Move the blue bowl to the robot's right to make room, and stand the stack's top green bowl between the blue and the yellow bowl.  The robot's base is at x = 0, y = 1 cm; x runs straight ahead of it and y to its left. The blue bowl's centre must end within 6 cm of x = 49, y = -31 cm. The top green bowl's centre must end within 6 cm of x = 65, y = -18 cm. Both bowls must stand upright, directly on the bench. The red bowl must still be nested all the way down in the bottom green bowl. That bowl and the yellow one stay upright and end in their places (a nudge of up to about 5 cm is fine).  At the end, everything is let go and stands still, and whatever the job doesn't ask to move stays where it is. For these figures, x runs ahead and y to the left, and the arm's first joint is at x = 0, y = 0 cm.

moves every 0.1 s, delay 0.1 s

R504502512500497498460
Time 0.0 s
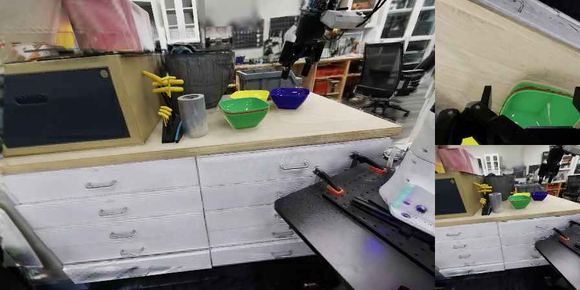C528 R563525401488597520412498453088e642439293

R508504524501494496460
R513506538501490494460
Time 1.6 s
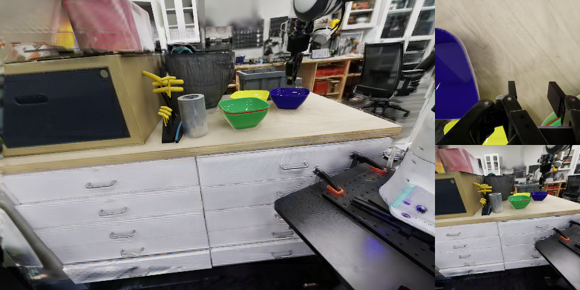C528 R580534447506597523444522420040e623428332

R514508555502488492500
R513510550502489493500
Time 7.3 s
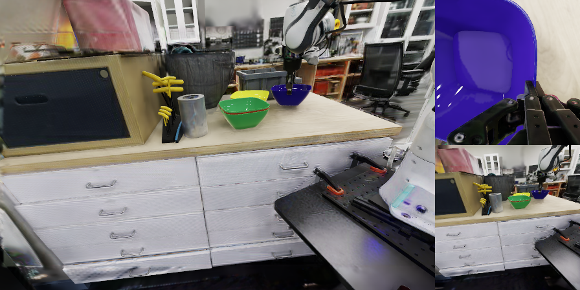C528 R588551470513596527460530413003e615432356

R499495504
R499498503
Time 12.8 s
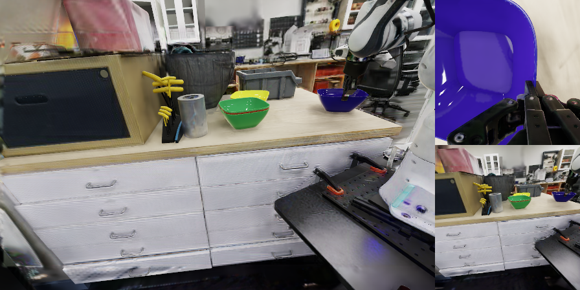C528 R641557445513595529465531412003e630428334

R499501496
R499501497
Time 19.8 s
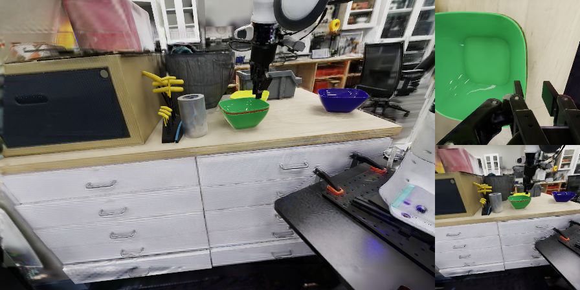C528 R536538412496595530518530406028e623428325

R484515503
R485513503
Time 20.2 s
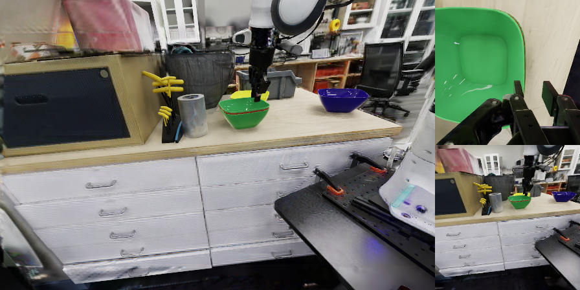C528 R535540412496596529518529406028e621428326

R489506504
R489505504
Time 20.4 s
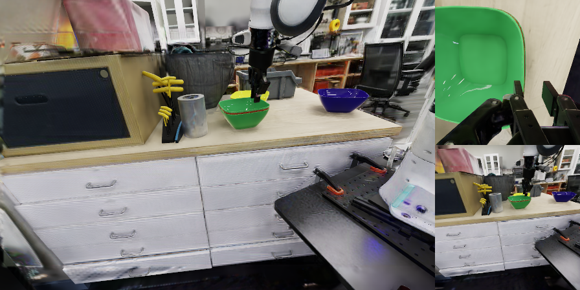C528 R535540412496596529518529406028e621428327

R489506504
R491506503
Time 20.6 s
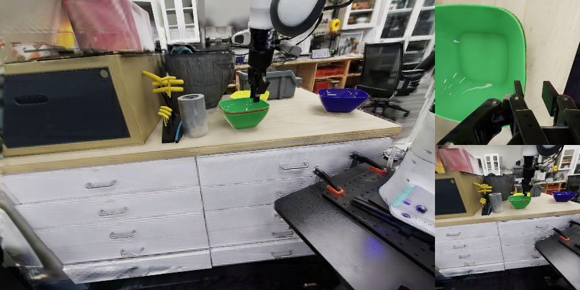C528 R533541412495595529518530406028e620428327

R494505503
R498502503
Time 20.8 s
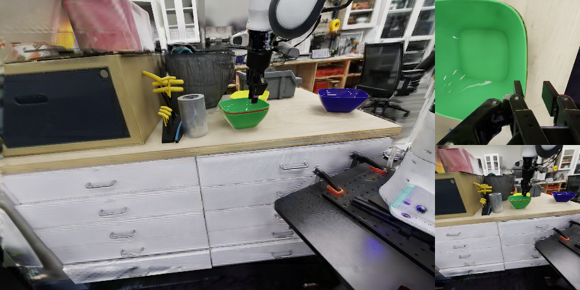C528 R532542412495595529518530406028e619428328

R500500502
R501498501
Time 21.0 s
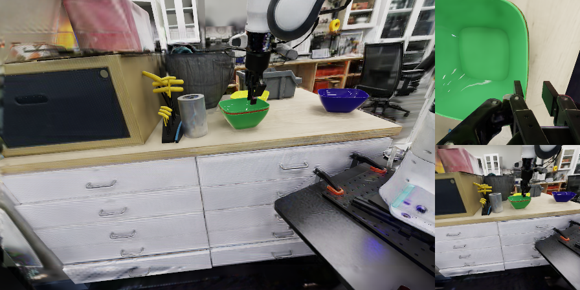C528 R532542413495596529518530406028e619428329

R501498500
R502499499
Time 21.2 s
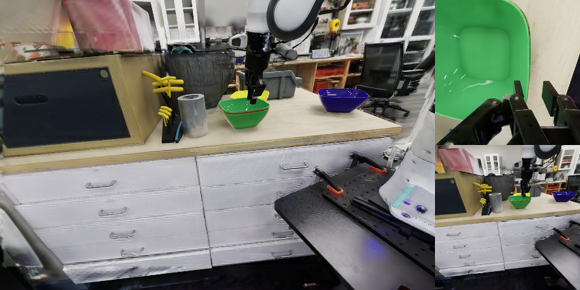C528 R531542413495595529518530406028e618428329

R502499499
R502499499
R502499499
R502499499
R502499499
R502499499
R503507501
R503513503500498500500
R503518504
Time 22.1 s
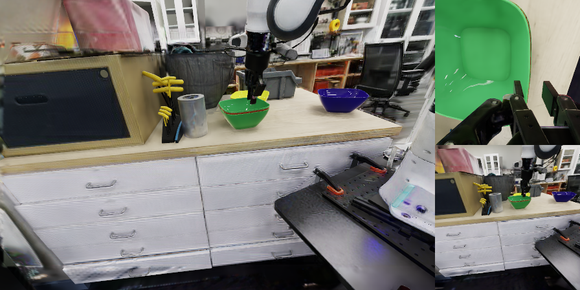C528 R532542413495595530518530406028e618428329

R502520504
R500520503
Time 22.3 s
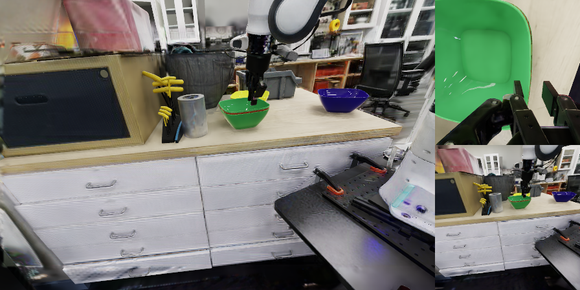C528 R533544414495595530519530407028e618428330

R499518503
R498514502
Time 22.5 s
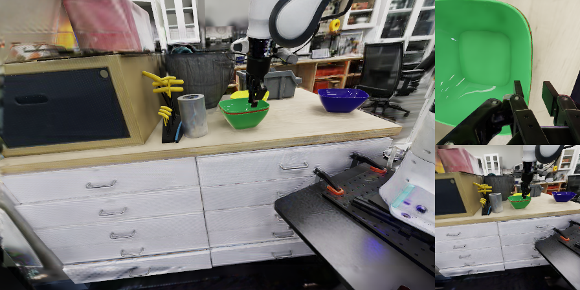C528 R533547414495595530520530407028e617428331

R498513503
R498513503
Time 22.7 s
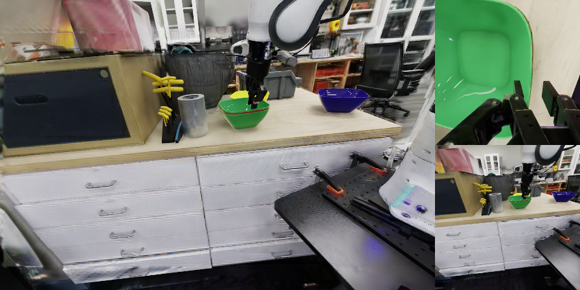C528 R533548415495595530520530407028e616428332

R498514503
R498513502
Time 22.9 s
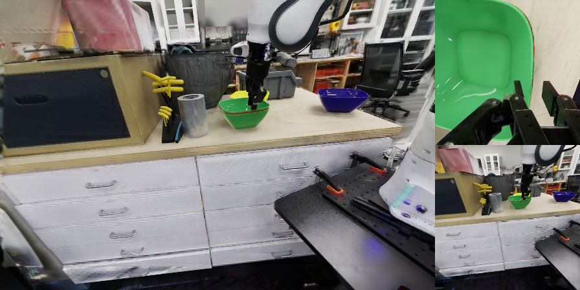C528 R533549415495595530520530407028e616428333

R498511501
R499508500
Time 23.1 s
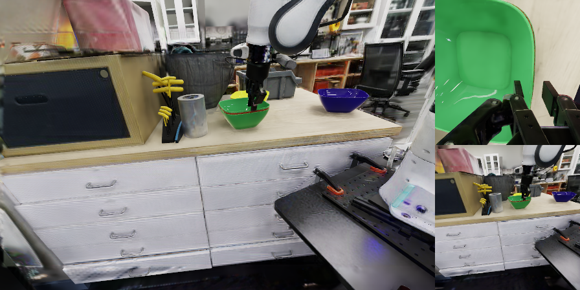C528 R533550415495595530520530407028e615428334

R499506500
R499505500
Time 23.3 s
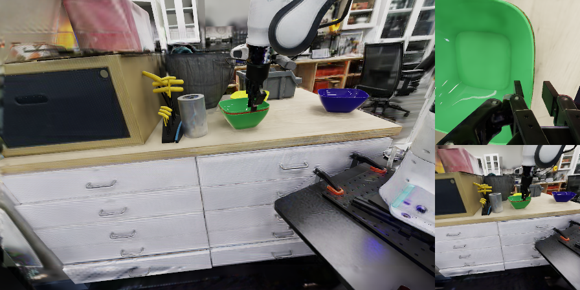C528 R532550415495595530520530407028e615428334

R499505500
R500504500
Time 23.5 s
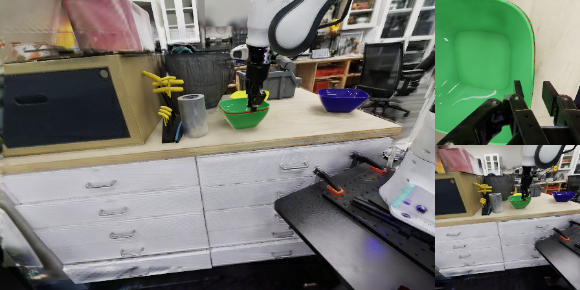C528 R532551415494595529520530407028e615428334

R500503501
hold
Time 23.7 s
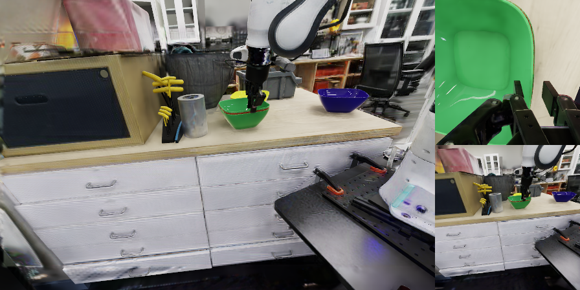C528 R532551415494595529520530407028e614428335

hold
hold
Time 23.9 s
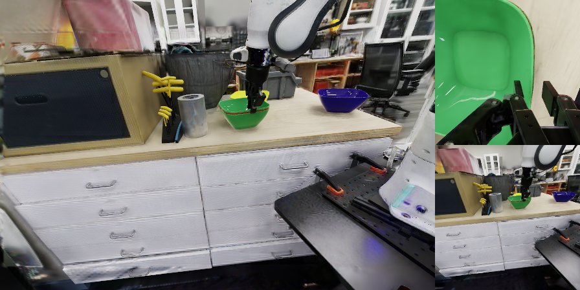C528 R532552415494595529520530407028e614428335

hold
R500499500500499500472
R500499500500499500472
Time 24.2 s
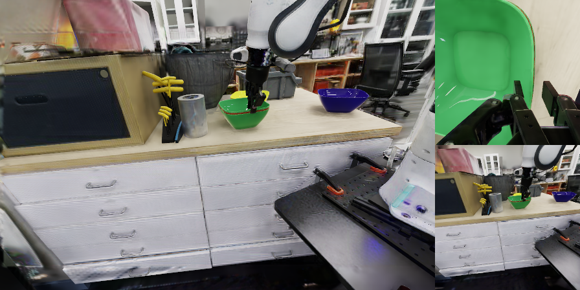C528 R532552416494595529520530407024e614428335

R500499500500499500476
R500499499500499500486
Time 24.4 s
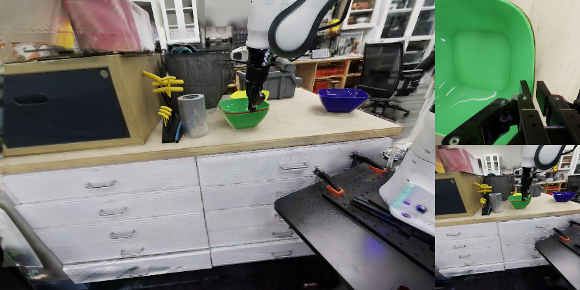C528 R532552416494595529519530407004e614428335

hold
hold
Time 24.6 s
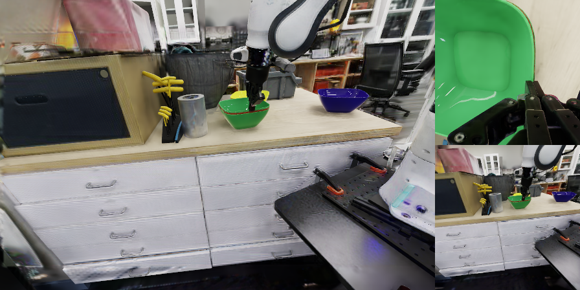C528 R532552416494595529519530407002e614428335

hold
hold
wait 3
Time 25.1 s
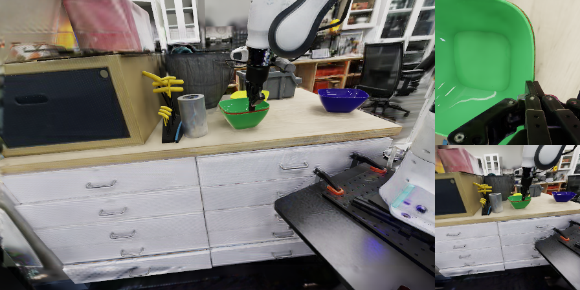C528 R532552416494595529520530407002e614428335

hold
hold
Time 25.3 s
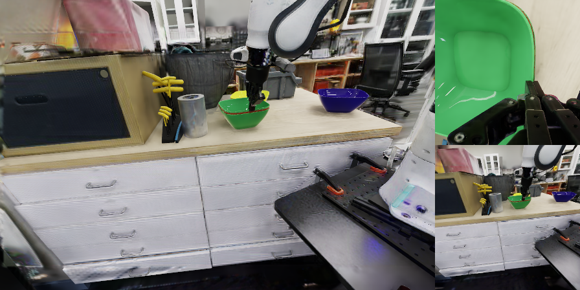C528 R532552416494595529520530407002e614428335

hold
hold
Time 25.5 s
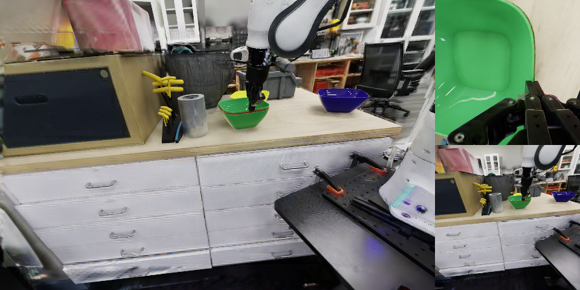C528 R532552415494595529521530407002e614428335

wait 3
R500487500
R501475500
R501453500
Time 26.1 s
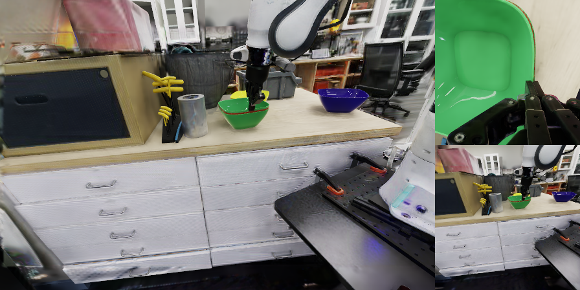C528 R532550415493595529521530407002e615428334

R501435500
R500428501
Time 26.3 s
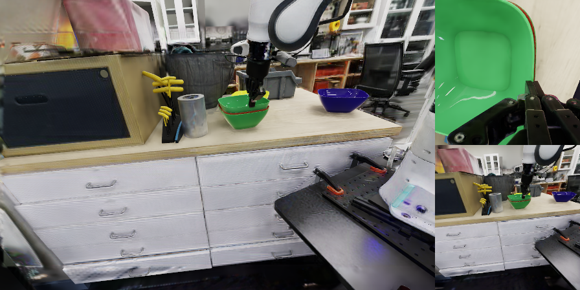C528 R532543415493595530521530407002e618428330

R500429500
R501452500
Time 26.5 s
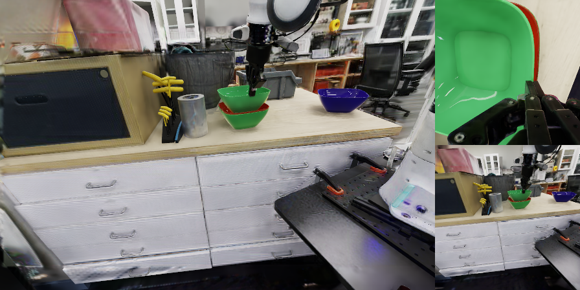C528 R532532415493595531521531407002e622428326

R500474500
R500492501
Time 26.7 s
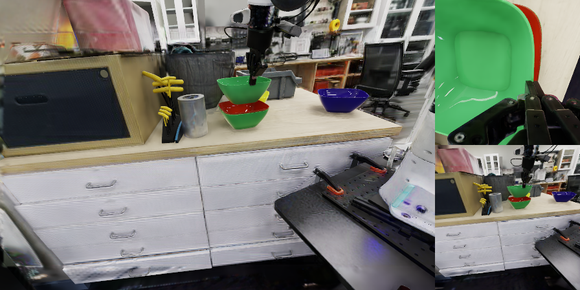C528 R533525415493595531521532408002e625428323

R499500501497501499498
R498501502
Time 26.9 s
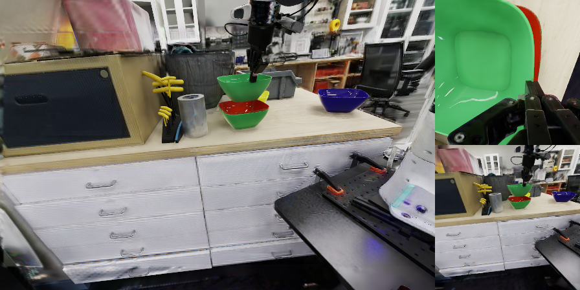C528 R533525415493595531521532408002e625428322

R498501502
R497500503
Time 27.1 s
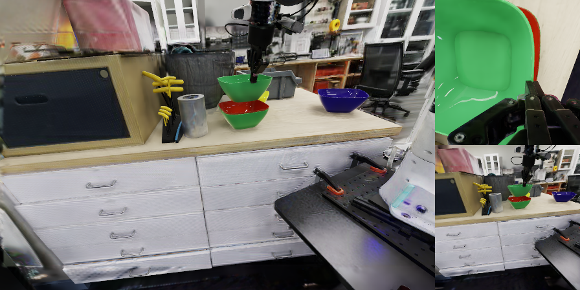C528 R533525415493595530520531407002e625428323

R496500503
R496500503
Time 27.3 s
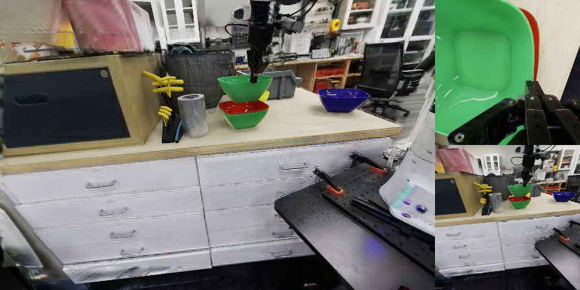C528 R533525415494595529520530407002e624428323

R497500502
hold
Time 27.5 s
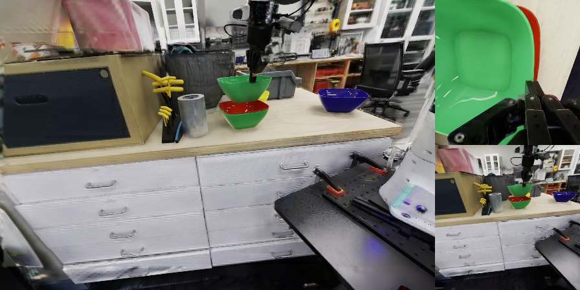C528 R532525415494596529520530407002e624428324

hold
hold
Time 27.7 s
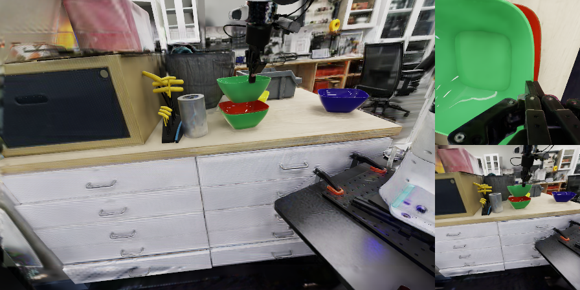C528 R532526416494596529520529407002e623428324

R502499499
R502499499
R511500507501502500498
R520500515501504500498
R531501525501507500498
